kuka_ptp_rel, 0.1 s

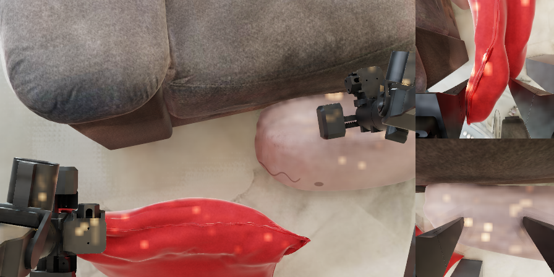R joints -26 171 89 4 -14 -23, 395 -401 -140, 28 12 -95, 0 -99 -13, 85. L joints -21 117 39 0 5 82, 272 131 57, 16 -15 -98, -96 22 -19, 50. Camera 148 -60 991, 23 -5 -97, -21 -98 0

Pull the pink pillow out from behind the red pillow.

R: PTP_REL {A1 0.01, A2 -0.77, A3 -0.75, A4 -0.02, A5 0.00, A6 0.06}
R: GRIP(86.0)
L: PTP_REL {A1 -0.02, A2 0.97, A3 1.87, A4 -1.41, A5 -0.30, A6 0.04}
L: GRIP(45.1)
